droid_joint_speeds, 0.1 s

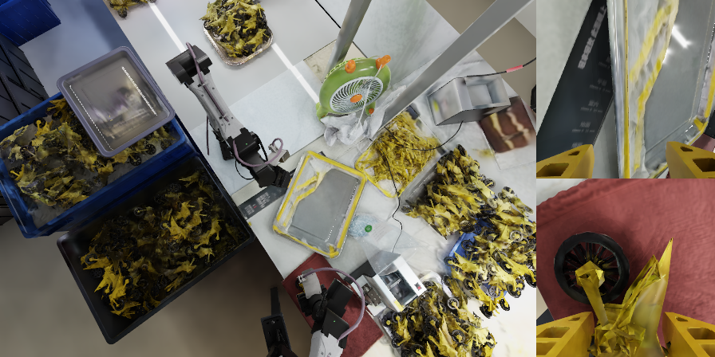R joints 40 82 43 -51 -7 -55, 150 -246 37, -8 11 -99, 99 9 -7, 43. L joints -69 67 33 -21 -19 -115, 155 151 87, 50 -38 -78, 62 -47 63, 44. Camera 71 20 955, 5 18 -98, 97 -26 0

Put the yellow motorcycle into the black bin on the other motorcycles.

[-0.01, -0.04, 0.21, -0.28, -0.02, -0.01, 0.65, 0.00, 0.00, 0.00, 0.00, 0.00, 0.00, 0.53]
